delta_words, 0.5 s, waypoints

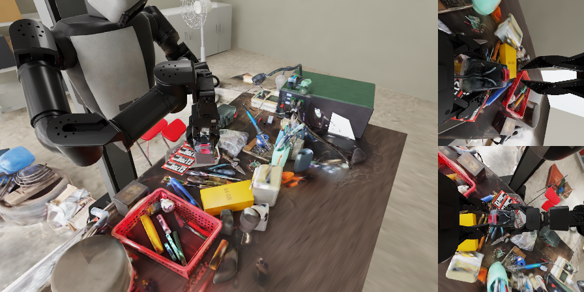R -48 523 720, -5 93 37, 99 0 14, 27. L -56 620 784, 11 61 -78, -99 0 -14, 77. Camera 733, 0 61 79, 100 -1 0

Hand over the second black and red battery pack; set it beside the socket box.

R right 0 tipaway 0 close 1 L right 44 up 7 away 98 tipnear 11 ccw 28 tipleft 6 close 41
